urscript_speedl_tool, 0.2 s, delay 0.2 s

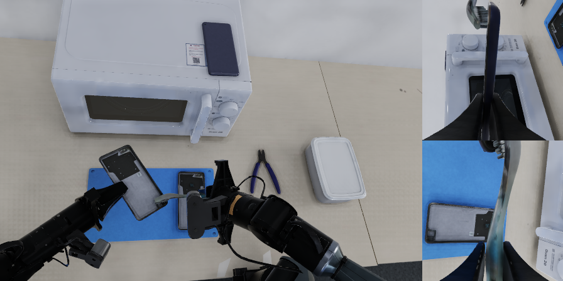R 131 683 201, -32 86 40, -13 -46 88, 14. L -45 671 199, 71 18 68, -15 98 -10, 6. Camera 867, 19 88 43, 98 -21 0

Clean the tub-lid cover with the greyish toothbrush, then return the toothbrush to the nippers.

speedl(in_tool([0.060, 0.075, -0.099, -0.05, 0.01, -0.06]), a=5) # right
rq_move(255) # right
speedl(in_tool([0.000, 0.000, 0.000, 0.01, 0.00, -1.36]), a=5) # left
rq_move(255) # left
